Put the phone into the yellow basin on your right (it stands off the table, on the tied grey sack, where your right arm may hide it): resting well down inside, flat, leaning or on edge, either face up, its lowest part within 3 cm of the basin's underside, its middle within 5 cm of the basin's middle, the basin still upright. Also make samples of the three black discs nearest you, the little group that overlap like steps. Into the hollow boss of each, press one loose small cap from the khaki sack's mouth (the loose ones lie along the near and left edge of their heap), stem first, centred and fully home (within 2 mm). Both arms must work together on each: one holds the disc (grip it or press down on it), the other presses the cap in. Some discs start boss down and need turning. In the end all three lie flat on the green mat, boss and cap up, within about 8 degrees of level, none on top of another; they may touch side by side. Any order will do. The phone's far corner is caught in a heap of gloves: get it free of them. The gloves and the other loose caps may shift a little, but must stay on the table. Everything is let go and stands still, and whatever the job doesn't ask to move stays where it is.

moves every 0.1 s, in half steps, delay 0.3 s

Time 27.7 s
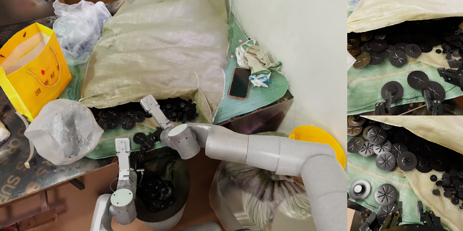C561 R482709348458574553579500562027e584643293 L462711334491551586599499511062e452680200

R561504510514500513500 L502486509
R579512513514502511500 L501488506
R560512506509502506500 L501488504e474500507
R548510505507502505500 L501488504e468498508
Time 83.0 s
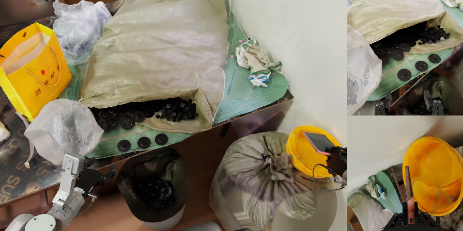C561 R621686319513564576489577437010e594653192 L443689310527550582595500468062e394640185

R503516493
R503512494
R505514493
R505514493
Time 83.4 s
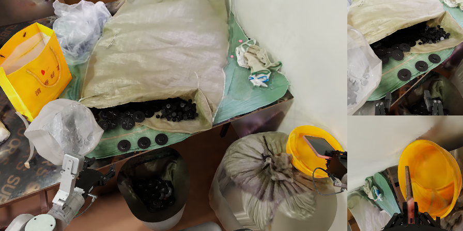C561 R622690318513565575489576436010e592653191 L443689310527550582595500468062e394640185

R503510494
R501506496
hold
hold
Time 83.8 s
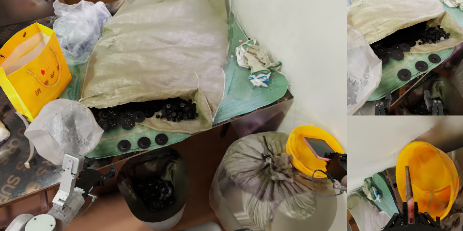C561 R623692317513565575489576436010e592653191 L443689310527550582595500468062e394640185

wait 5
R500506500
R500512502
R500512502
R500510502
R500512502
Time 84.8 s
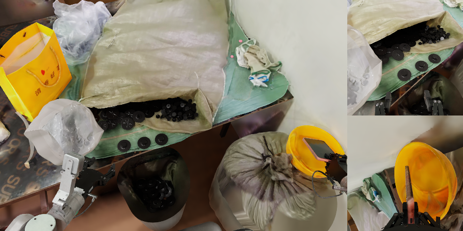C561 R623694317513565575489576436010e591653191 L443689310527550582595500468062e394640185

R498512502
R497512504e509494498
R499512504e513492498
R500512500
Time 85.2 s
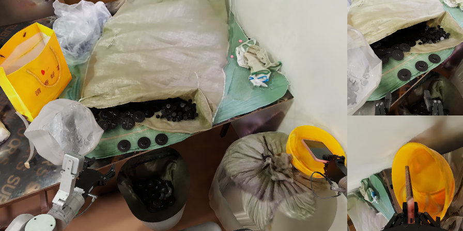C561 R623696317513565575489576436010e591653191 L443689310527550582595500468062e394640185

R500512500
R500514502
R500512502
R500510502
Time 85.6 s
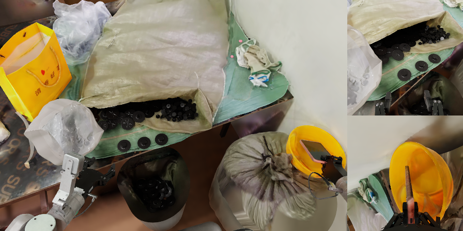C561 R623698317513565575489576436010e592653191 L443689310527550582595500468062e394640185

R500512502
R500512502e511492498
R500512502e511492498
R500514500
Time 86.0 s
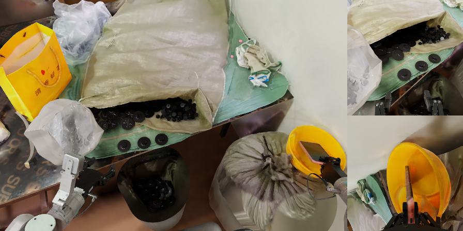C561 R623701317513565575489576436010e593653191 L443689310527550582595500468062e394640185

R498516498
R500500500500500500490
R500500500
hold
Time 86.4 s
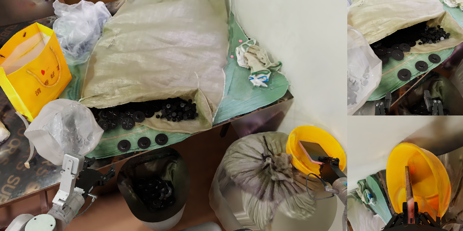C561 R623702318513564576489577437010e594652191 L443689310527550582595500468062e394640185

hold
R500500500500500500514
R500498500500500500513
R497498493496500501511
R496500487491500502500
R499500484489500502500
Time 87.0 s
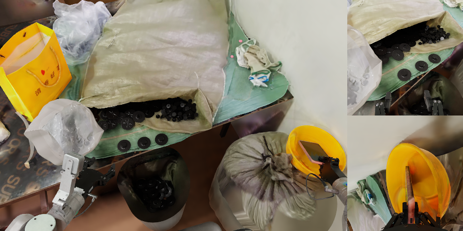C561 R623702318513564576489577437020e594652191 L443689310527550582595500468062e394640185

R501500484489498502500
R501498486492498500500
R498494487492500498500
R496494487494500501500
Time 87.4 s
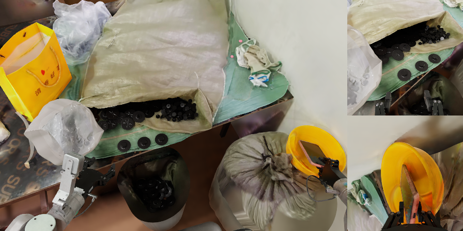C561 R622703314511569571488572432022e595651190 L443689310527550582595500468062e394640185

R498494487494500501500
R500478488
R500458492e491502494
R501448494e487504495
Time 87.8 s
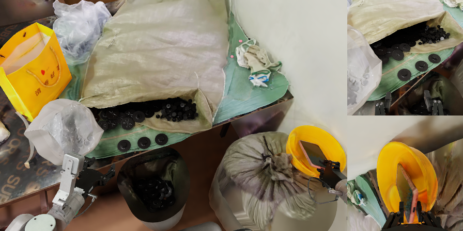C561 R622702312511573567488568428022e595650190 L443689310527550582595500468062e394640185

R499450494
R499450494
R500452492
R501472494e490506500
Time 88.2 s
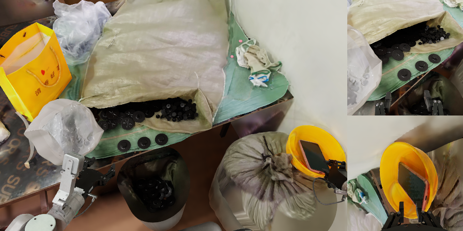C561 R622695310511574567488568427022e595649189 L443689310527550582595500468062e394640185

R500490498e489510502
hold
hold
hold
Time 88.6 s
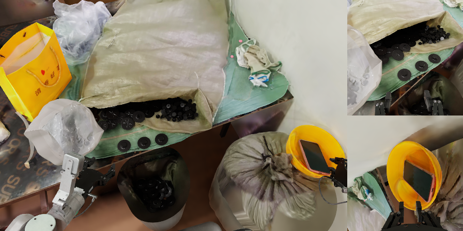C561 R621688309511573567488568428022e594649188 L443689310527550582595500468062e394640185

hold
hold
hold
hold
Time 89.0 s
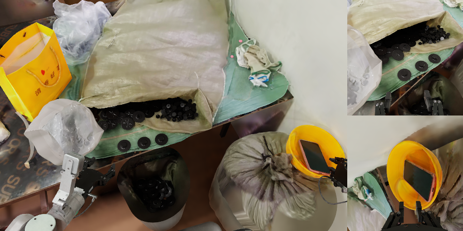C561 R621688309511573567488568428022e594650188 L443689310527550582595500468062e394640185

hold
hold
hold
hold
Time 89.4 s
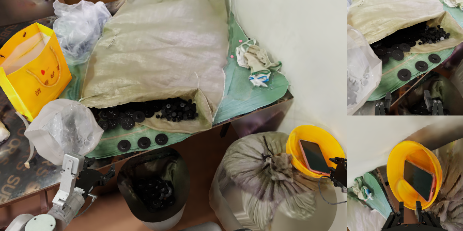C561 R621688309511573567488568428022e594650188 L443689310527550582595500468062e394640185

hold
hold
hold
hold
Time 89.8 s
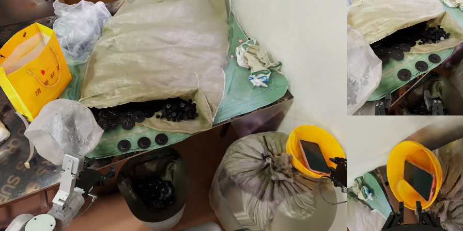C561 R621688309511573567488568428022e594650188 L443689310527550582595500468062e394640185

done
